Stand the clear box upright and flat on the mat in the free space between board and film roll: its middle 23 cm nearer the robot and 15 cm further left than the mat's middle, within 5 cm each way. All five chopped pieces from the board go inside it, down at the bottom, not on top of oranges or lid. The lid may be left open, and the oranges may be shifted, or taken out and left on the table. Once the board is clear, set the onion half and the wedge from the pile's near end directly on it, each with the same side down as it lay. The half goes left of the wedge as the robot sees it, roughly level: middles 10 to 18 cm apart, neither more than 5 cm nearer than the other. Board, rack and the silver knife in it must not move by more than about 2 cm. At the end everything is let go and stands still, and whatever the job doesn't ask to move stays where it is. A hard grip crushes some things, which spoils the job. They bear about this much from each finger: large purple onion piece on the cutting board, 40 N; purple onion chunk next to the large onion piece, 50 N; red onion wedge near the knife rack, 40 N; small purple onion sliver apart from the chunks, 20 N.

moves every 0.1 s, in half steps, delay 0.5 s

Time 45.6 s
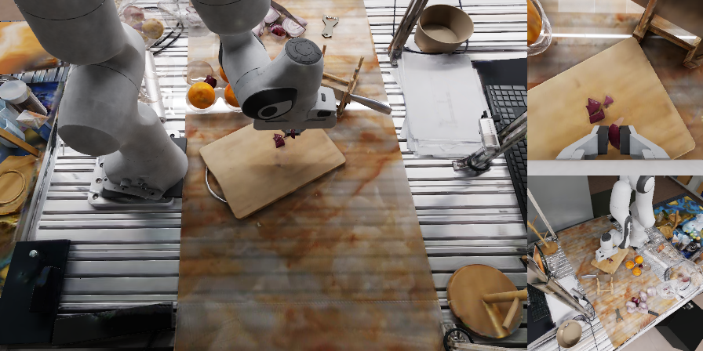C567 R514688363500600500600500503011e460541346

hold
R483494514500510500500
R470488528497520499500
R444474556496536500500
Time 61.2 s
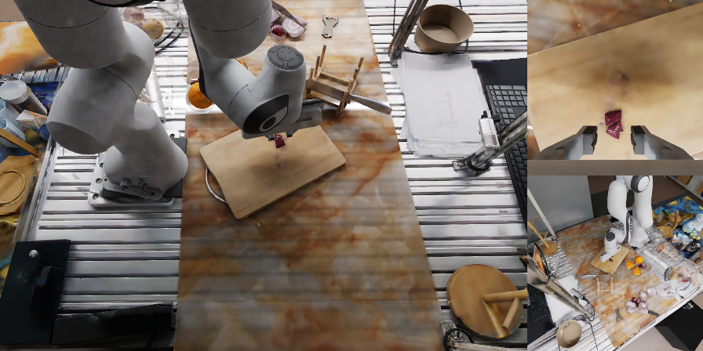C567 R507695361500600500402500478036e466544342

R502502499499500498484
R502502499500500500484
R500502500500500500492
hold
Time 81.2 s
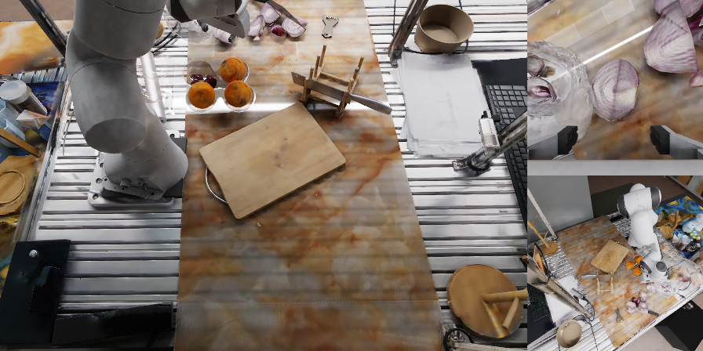C567 R461692451493600503590508457079e473556375

R502538508500494500500
R500554512500494500500
R500500500500500500500
R500500500500500500500
R497502499
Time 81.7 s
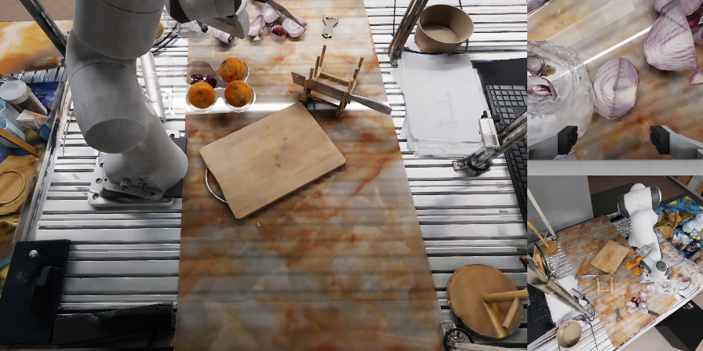C567 R461693451493600503590507458079e473556375

R497504504
R503494501e500496496
hold
hold
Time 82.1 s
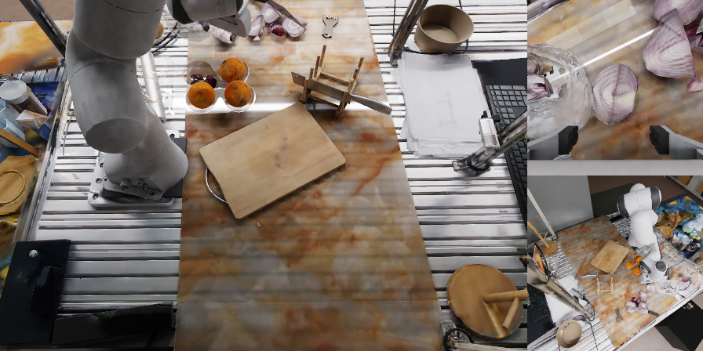C567 R463692452495600505591507460077e473556375

hold
hold
R499482498500500500488
R499462498500500500488
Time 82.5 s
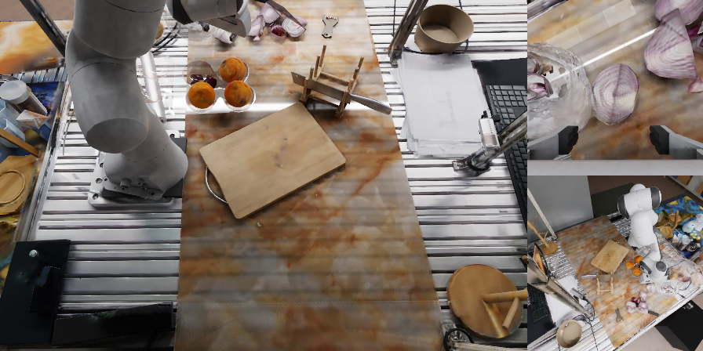C567 R462692452494600505591507460077e473556375

R501450497
R501454497500500500507
R499478498
R501494497
hold
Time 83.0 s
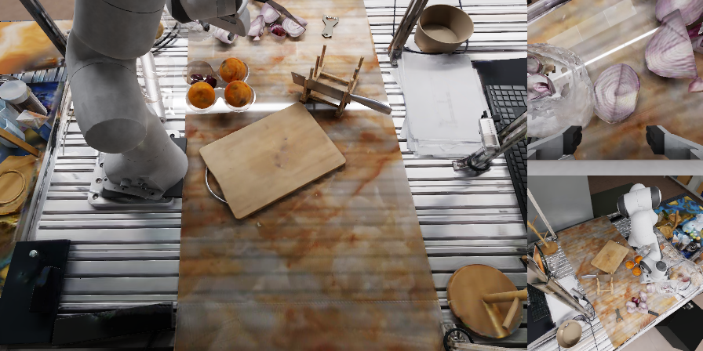C567 R462689453494600505591508460058e472555374

hold
hold
hold
R507502505499474498514
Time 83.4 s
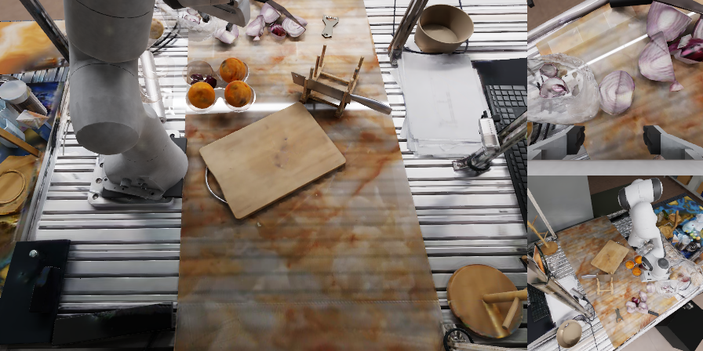C567 R462683452494600505591507460063e469551369

R515502510497450499514
R527504515496424497511
R533504518496404497500
R533508518498398497500
R532510521499398498500
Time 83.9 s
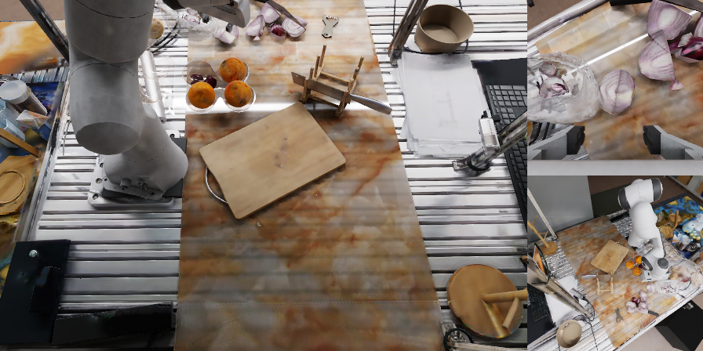C567 R462683452494600505594507467067e471552369

R533514518501398497500e533532502
R535518517503400496500e531532503
R533522518503400498500
R531526519503400498500
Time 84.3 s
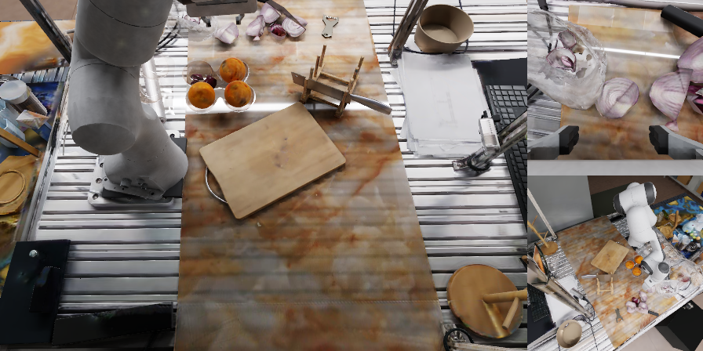C567 R468685456495600499594505533076e478557369

R527524515503424501500
R522514511502448499500
R509504504499474498500e500504504
Re494496506
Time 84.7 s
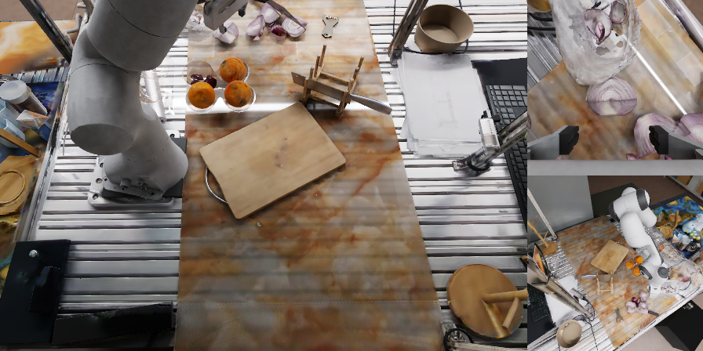C567 R474688459499600499544502590076e486564369

hold
hold
hold
hold
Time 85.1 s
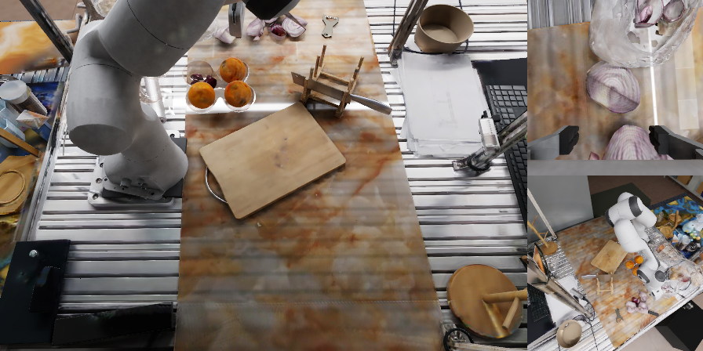C567 R479692462499600500504500600076e491570368

hold
hold
hold
hold
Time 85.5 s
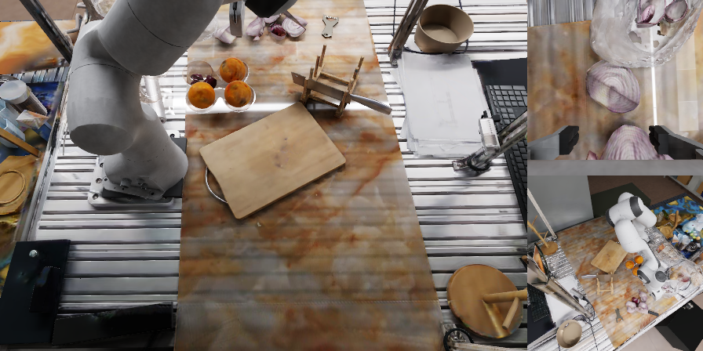C567 R479692462500600499504501600076e490570369

hold
R493518499
R486536499500502500500
R482552501
R486554503502504499500
R491536505
R489522504
R486506503
R483504503
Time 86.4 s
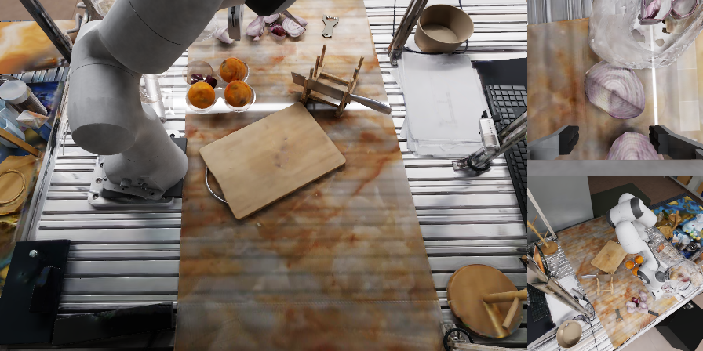C567 R476697461499600499505501600076e491572372

R489504501
hold
R503502501500500500489
R501502502500500500489
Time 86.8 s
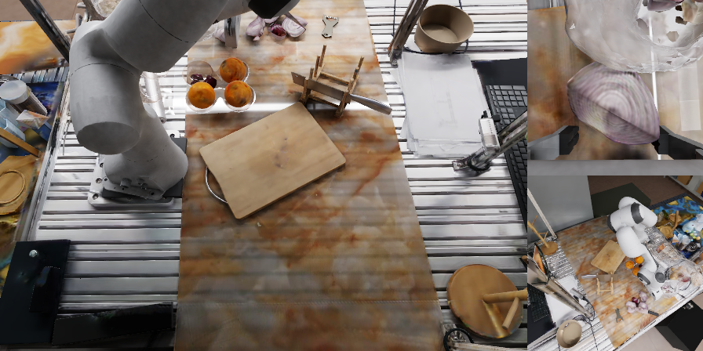C567 R473702461500600499506501600076e491575375

R500500500500500500494
R500500500500500500508
hold
hold
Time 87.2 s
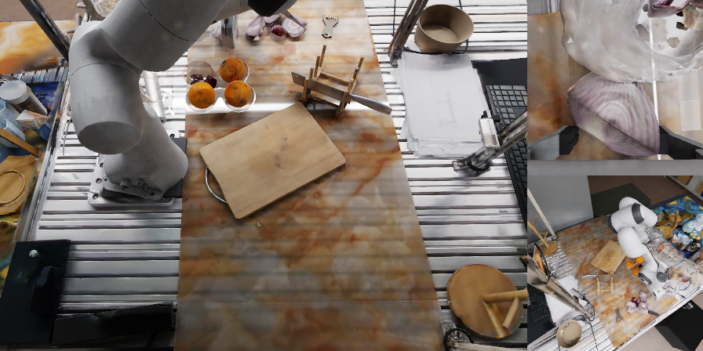C567 R472703461500600499506501600072e491575376

hold
R510498497
R521494493
R521482493
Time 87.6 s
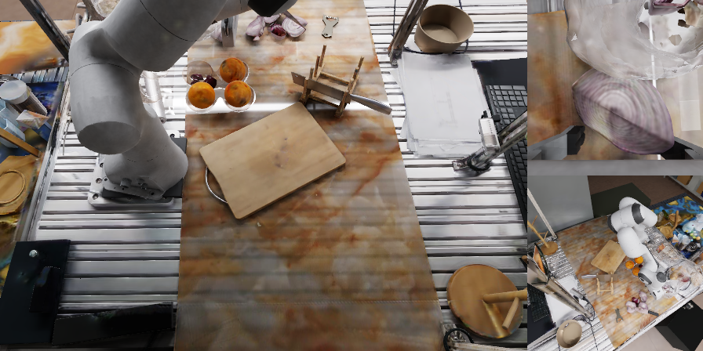C567 R472703462500600499506501600063e491575375

R515472494
R503452496
R500440496
R501436486
R504440475
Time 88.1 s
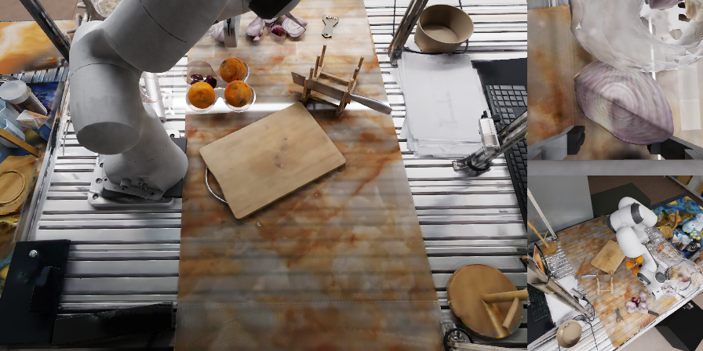C567 R475702461500600500506500600063e491574374

R505456472
R506468474e476464474
R501486486e483478491
R497494495
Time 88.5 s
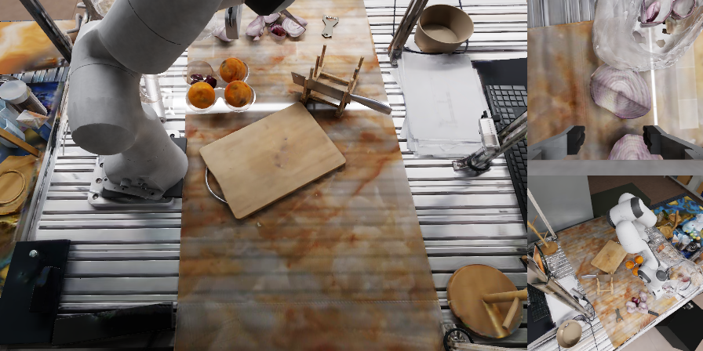C567 R476691460501600500506500600063e489568369

hold
hold
hold
hold
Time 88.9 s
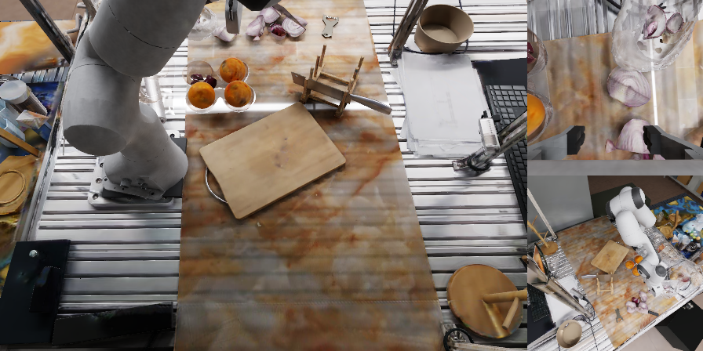C567 R477684456500600499506501600063e486562363

R491506517501494502460
R482512533503488501460
R471520555504484500460
R470522561503484498479
R469522563504482500500
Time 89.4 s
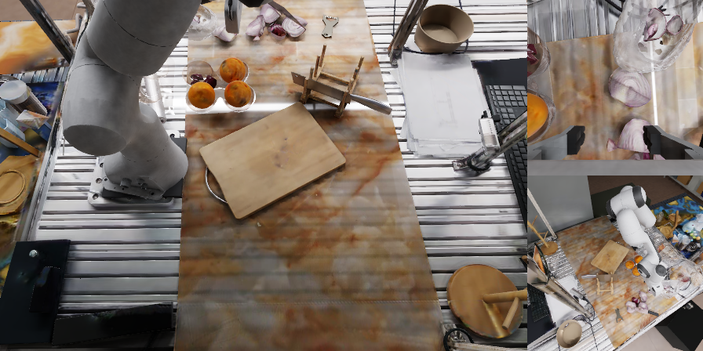C567 R477684456500600499506501600063e486562364

R471522562504482500505
R474524556504484500500
R476528550502486499500
R484532537502492499500
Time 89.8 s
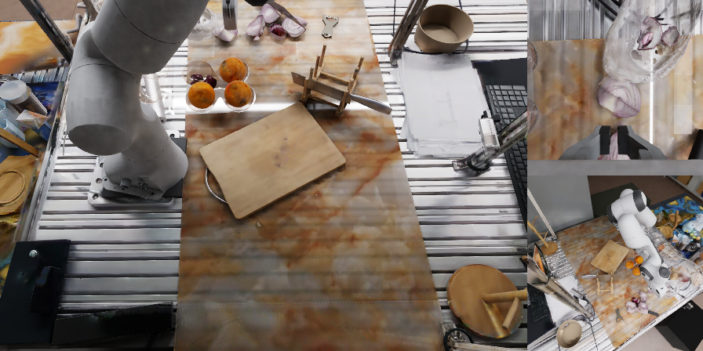C567 R471687465499600502496498600002e487567370

R492538523
R499540510
R499538507e497520523
R499530503e495512519
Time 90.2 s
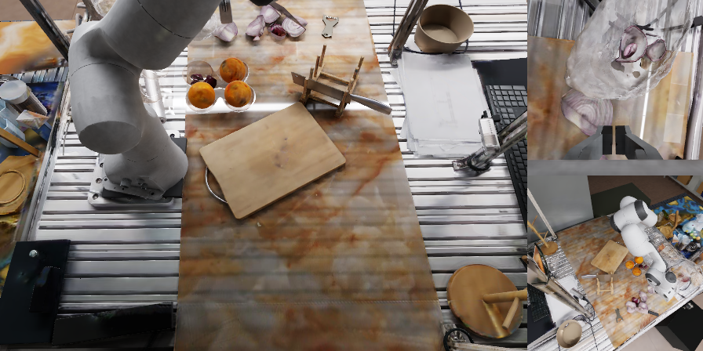C567 R465691476499600505483495598003e488574379

R500524500499498498500
R500512484499494498500
R501506474502490499500
R501500465502488499500
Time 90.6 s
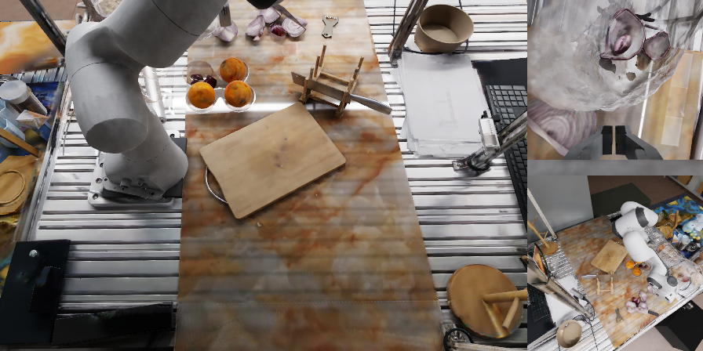C567 R464699479499600505482495598003e488579384

R502498462500488500500
R502498467500488500500
R499498469500488500500
R500498468501490497500
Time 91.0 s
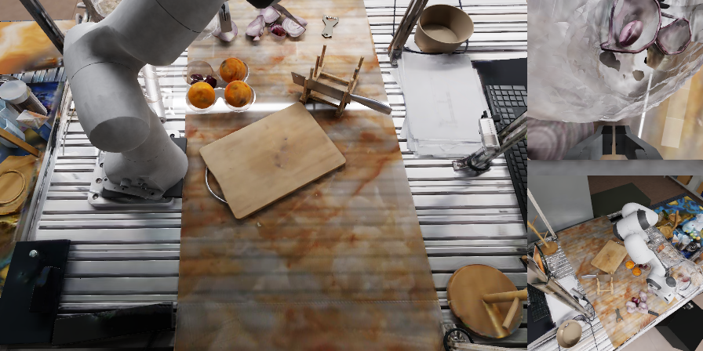C567 R463703477499600505478495598003e488580385

R499498469501490497500
R499498482502494499500
R501500493
hold
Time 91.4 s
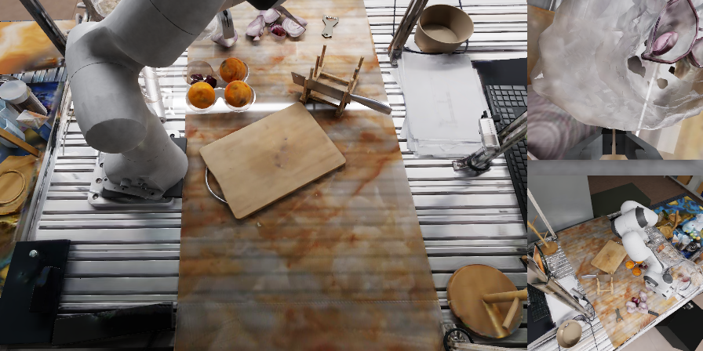C567 R464703470499600505470495595003e489578382

hold
hold
hold
hold
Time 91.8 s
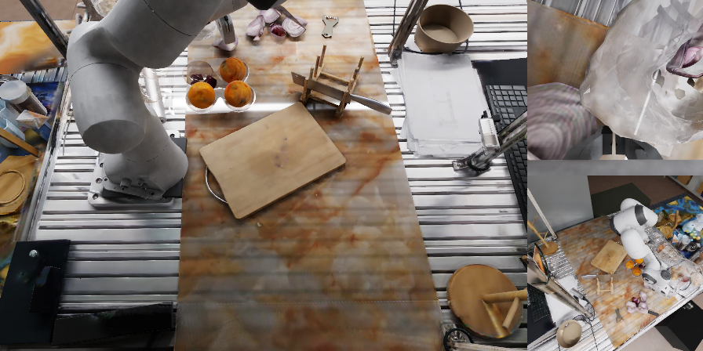C567 R463702466499600505466495594003e489576380

hold
hold
R502486503
R504470507
